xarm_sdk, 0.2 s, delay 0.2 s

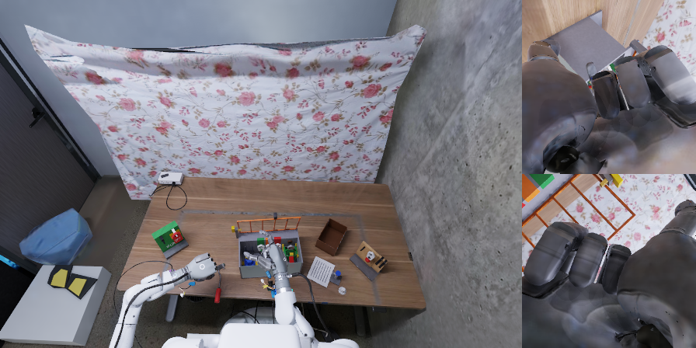R 398 40 333, 49 81 -34, -86 51 -1, 94, tips -65 -110 234, -63 -221 232, -22 -137 133, -3 -139 130, 16 -145 125. L 365 212 158, 50 -10 -86, 58 -69 42, 43, tips -78 137 222, -77 189 222, -35 144 124, -15 144 123, 4 153 118. Camera -81 -19 1332, 65 3 -76, 3 -100 -2
right.set_servo_cartesian([398.3, 40.1, 333.3, -178.8, 70.2, -119.8])
right.set_gripper_position(850)
right.move_thumb(-65.4, -110.5, 233.8)
right.move_index(-62.9, -221.5, 232.2)
right.move_middle(-21.7, -137.1, 133.3)
right.move_ring(-2.8, -139.1, 130.1)
right.move_little(16.1, -145.4, 124.6)
left.set_servo_cartesian([365.2, 211.7, 158.3, 153.9, -16.9, 48.2])
left.set_gripper_position(391)
left.move_thumb(-78.0, 136.8, 221.8)
left.move_index(-77.5, 189.0, 221.9)
left.move_middle(-35.1, 143.8, 124.1)
left.move_ring(-15.3, 144.2, 123.4)
left.move_little(4.4, 152.7, 117.5)

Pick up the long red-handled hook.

right.set_servo_cartesian([398.0, 40.2, 331.9, -180.0, 70.1, -121.0])
right.move_index(-62.9, -221.6, 232.2)
left.set_servo_cartesian([324.1, 207.8, 139.5, 158.2, -24.8, 40.5])
left.set_gripper_position(420)
left.move_index(-77.4, 188.7, 221.9)
